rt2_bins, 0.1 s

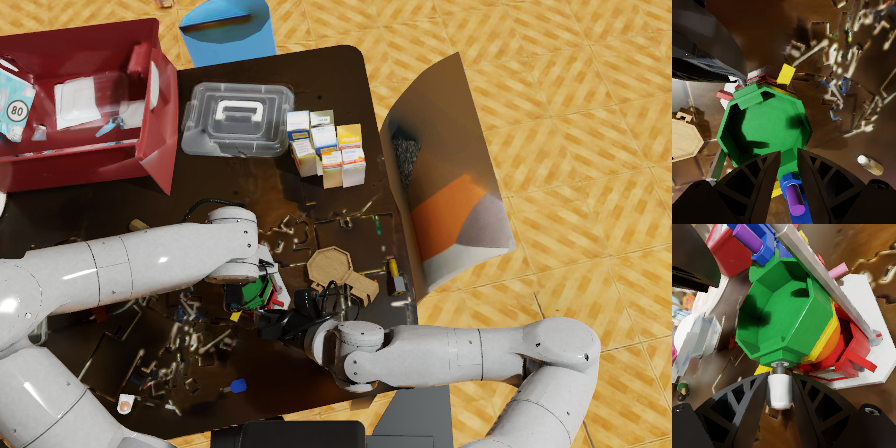R 299 121 146, 39 73 -56, 31 -68 -67, 17. L 363 170 211, 12 18 -98, -8 98 17, 23. Camera 69 -40 1194, 38 2 -92, 1 -100 -1

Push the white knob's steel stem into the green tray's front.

0 128 128 128 128 128 128 255 128 128 128 128 128 128 189
